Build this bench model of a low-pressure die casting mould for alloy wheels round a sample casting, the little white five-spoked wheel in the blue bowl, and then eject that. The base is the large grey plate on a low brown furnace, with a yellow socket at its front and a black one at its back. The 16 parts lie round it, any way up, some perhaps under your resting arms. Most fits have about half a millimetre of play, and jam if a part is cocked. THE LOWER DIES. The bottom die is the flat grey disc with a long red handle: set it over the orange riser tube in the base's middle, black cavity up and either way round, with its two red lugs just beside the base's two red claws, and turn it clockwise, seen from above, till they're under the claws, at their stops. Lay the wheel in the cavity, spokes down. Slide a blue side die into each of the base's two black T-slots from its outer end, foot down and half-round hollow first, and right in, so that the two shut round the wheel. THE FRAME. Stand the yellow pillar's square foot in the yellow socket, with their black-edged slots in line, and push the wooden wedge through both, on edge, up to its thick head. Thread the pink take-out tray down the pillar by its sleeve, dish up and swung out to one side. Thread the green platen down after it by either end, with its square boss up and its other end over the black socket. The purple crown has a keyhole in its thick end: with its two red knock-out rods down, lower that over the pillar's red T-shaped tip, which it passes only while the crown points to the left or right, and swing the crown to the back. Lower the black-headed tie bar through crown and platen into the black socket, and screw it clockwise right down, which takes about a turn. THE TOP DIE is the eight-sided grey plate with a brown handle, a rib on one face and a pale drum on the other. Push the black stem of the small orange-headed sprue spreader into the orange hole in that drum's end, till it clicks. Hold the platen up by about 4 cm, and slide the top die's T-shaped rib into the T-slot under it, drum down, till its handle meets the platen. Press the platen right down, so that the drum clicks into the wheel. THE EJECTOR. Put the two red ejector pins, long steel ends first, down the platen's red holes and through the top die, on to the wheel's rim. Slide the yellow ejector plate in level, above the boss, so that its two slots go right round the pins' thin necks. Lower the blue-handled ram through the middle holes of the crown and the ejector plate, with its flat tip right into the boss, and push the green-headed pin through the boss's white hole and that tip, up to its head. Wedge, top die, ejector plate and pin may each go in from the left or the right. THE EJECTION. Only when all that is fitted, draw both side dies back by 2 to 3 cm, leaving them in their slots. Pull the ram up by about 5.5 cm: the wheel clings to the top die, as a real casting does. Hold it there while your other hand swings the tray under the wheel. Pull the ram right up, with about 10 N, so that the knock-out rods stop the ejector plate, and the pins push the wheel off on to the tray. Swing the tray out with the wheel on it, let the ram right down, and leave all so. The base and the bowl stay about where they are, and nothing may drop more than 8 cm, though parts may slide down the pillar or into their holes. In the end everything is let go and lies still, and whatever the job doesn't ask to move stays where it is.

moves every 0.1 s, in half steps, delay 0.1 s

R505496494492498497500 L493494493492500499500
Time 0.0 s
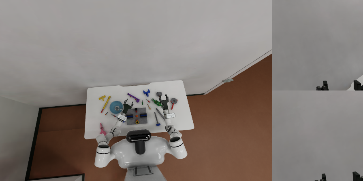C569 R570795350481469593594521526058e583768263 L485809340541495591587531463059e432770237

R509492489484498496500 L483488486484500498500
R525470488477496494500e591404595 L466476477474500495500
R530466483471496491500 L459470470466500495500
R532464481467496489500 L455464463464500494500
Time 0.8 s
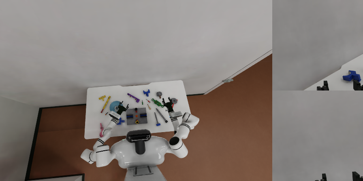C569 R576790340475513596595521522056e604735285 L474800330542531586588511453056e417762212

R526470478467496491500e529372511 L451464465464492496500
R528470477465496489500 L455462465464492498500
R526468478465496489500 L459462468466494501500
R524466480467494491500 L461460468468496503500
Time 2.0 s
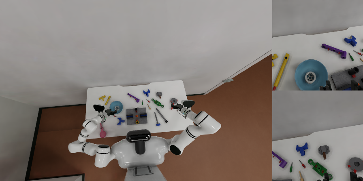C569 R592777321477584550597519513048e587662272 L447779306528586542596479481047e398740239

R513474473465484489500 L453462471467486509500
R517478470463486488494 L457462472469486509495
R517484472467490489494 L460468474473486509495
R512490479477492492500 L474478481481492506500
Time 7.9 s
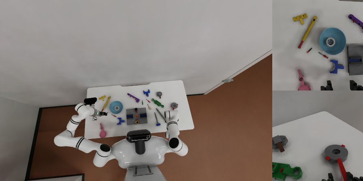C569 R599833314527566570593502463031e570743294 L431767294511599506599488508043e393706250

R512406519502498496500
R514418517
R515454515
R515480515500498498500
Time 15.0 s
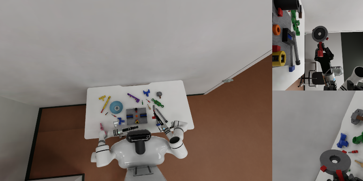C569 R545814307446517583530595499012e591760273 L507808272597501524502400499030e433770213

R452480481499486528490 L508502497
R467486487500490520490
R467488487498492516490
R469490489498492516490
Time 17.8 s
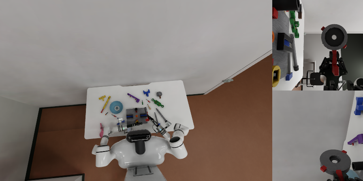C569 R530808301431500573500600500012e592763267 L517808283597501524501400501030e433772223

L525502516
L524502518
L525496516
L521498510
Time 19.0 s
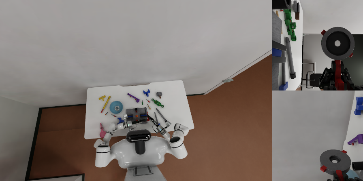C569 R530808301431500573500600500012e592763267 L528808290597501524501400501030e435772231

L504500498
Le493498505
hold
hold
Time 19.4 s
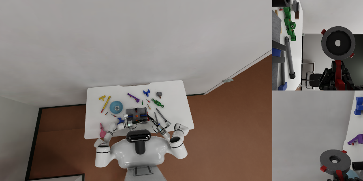C569 R530808301431500573500600500012e592763267 L529808290597501524501400501030e435772232

hold
hold
L502498500498500500470
L500498500498500500470
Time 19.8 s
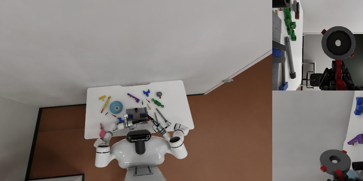C569 R530808301431500573500600500012e592763267 L529807290597501524501400501018e435772232

L498502500500500500482
L498500500500500500488
L500500502500500500488
L500500502500500500488
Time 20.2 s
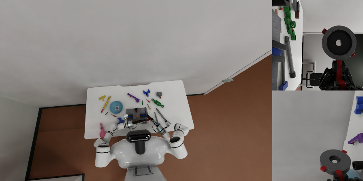C569 R529808301431500572500600499012e592763267 L529808290597501523501400501012e434772232

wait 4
R502502500500500500514
R502502500500500500512
R500500500500500500510
R494498497 L500500496
R496498498 L500500496
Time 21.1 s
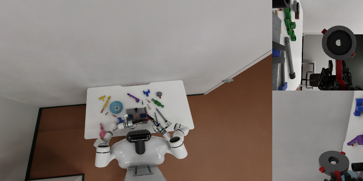C569 R530809301432501573500600499023e592763267 L529807290597501524501400501012e434772232

R496498498
hold
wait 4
R509500489
R520500478
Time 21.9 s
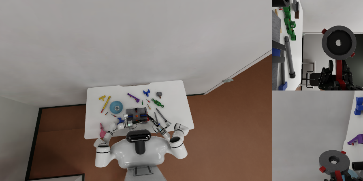C569 R530808301431500572500600500023e593763267 L529807290597501523501400501012e434772232

R529500473
R526500476
R522500482
R517500486e522498480
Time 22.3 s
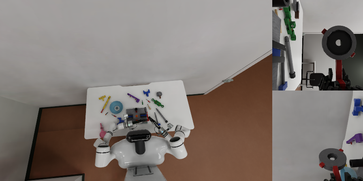C569 R534808296431500572500600500023e595764263 L529807290597501523501400501012e434772232

R513500491e522496482
R515504491
R515502491
R513500489
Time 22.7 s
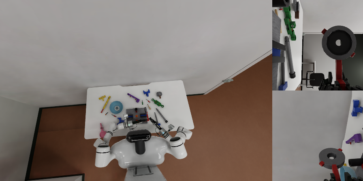C569 R536808294431500572500600500023e598763261 L529807290597501524501400501012e434772232

R513500489
R511500491
R508500497
R504500498e511496491
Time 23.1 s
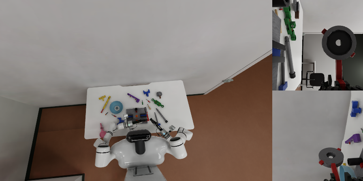C569 R538808292431500572500600500023e599764259 L529807290597501524501400501012e434772232

Re511496493
R504502498
R504502500
hold
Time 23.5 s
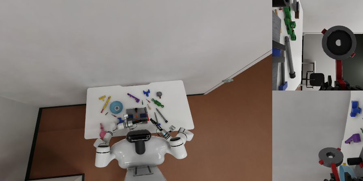C569 R538808292431500572500600499023e600763258 L529807290597501524501400501012e434772232

hold
hold
hold
hold
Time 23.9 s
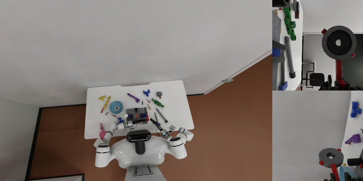C569 R538808292431500573500600500023e600763258 L529807290597501524501400501012e434772232

R507510495498494498500 L497498492501500508490
R513520489498486498500 L492496483502500516490
R518534480496478496500 L485490472506502525490
R519544472495474493500 L479486464505502531490
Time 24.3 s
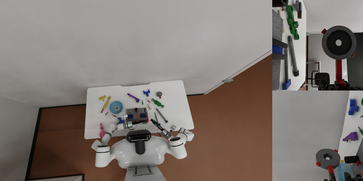C569 R540811290426502567501600498023e600763258 L528807287597509523509400501012e428770228

R497548466493470493500 L478484462507502535490
R476548461493470493500 L478484462509504535490
R454540461494474495500 L479486468509506531490
R443534464494476495500 L482490474507506529490
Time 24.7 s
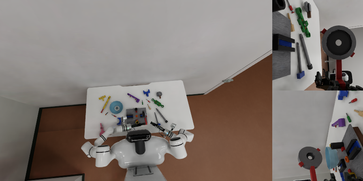C569 R539821284414509551506600494023e599764256 L523806280592532522533406499012e412760227

R445526468496480498500 L486494481508506525490e439416609
R444522472496482500500 L485496485510508525490
R437524470494482499500 L481502488507510529490
R446518477496486498500 L470510497507508529490e515412612
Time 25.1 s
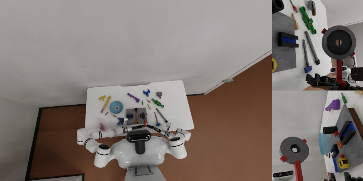C569 R527828277408513537510599491023e594766258 L521804275586548520549413494012e403741252

R458512482498490498500 L468518499505506535490e516442562
R462512482498490500500 L475514493503508534490
R475506488498494502500 L475512491500508536490
R488500495 L477512494500510536490
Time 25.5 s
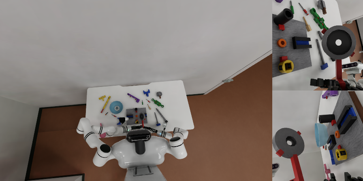C569 R520830274406514531512599490023e591767260 L515808274574565518567426490012e408729267

L478512496503512534490
L480510498503512534490
L480512498503514534490
L480514500503516534490
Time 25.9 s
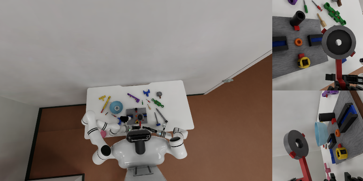C569 R520830273406514531512599490023e591767260 L509812273556582513583446486012e420718280

L479518506501516534490e581450538
L476524516501514534490e582456528
L479528526499512532490
L477536530499514534490
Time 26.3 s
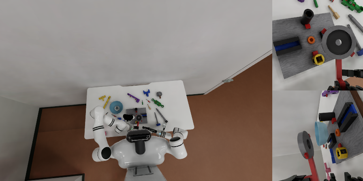C569 R519830273406514531511599490023e590767260 L502817274531595506593471476012e437708287

L479536534499512532490e565496510
L483534532497512528490e550512507
L489524525498506518490
L494520522499504514490
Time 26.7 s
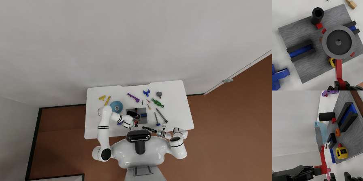C569 R519830273406514531511599490023e590767260 L498824279512599502594489469012e449707289

L490520515499506514490
L492516517501504512490e504538500
L493514513499504510490e492546499
L499510506497500506490
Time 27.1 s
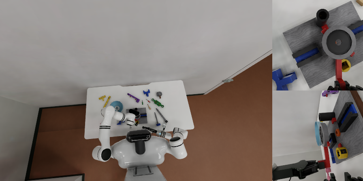C569 R519830273406514531511599490023e590767260 L495828282503600501594497465012e451711290

L502510504
L502510502500502502490e490536497
L500514504e484546494
L500516500498500502490
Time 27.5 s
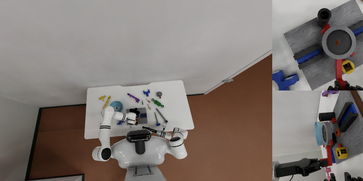C569 R519830273406514531511599490023e590767260 L495830283501600501593499464012e450717289

L500510500
L502504500e494524495
Le492522497
hold
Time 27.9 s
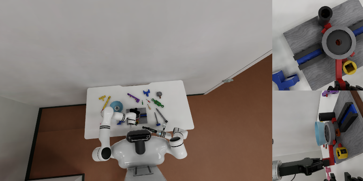C569 R519830273406514531511599490023e590767260 L494831283500600500593500464012e449721289

L504500502
L504500502
hold
hold
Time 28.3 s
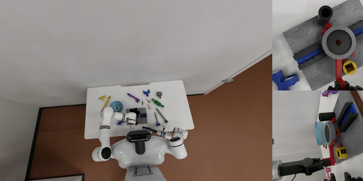C569 R519830273406514531511599490023e590767260 L495831283500600500593500464012e448722288

hold
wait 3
L498510500
L496518500502500502490
L494516495
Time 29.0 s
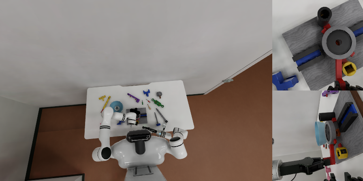C569 R519830273406514531511599490023e590767260 L495833284500600501593501464012e448724288

L498514496e483542488
L498516498e477550486
L499518492
L498510496
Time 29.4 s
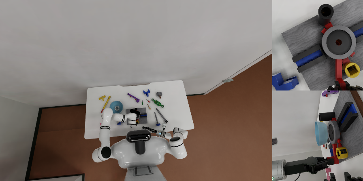C569 R519830273406514531511599490023e590767260 L495835283499600501593501464012e447729287

L500510498
L498514498e489530489
L498514498e485534486
L500508500
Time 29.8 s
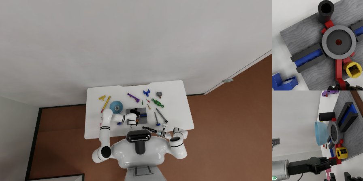C569 R519830273406514531511599490023e590767260 L494838283499600501593501464012e446733285

hold
hold
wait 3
L500500500500500498514
hold
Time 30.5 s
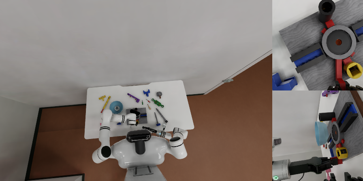C569 R519830273406514531511599490023e590767260 L494838283500600501593501464013e446735285

hold
L500500498500500500492
L500500498500500500490
L500500498500500500493
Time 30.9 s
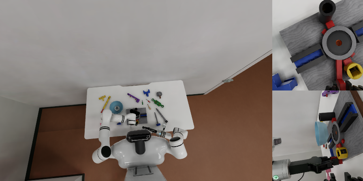C569 R519830273406514531511599490023e590767260 L494838283500600501593500464019e445735285

hold
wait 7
L494500503500510500500
L487500505500518500500
L481500510500522500500
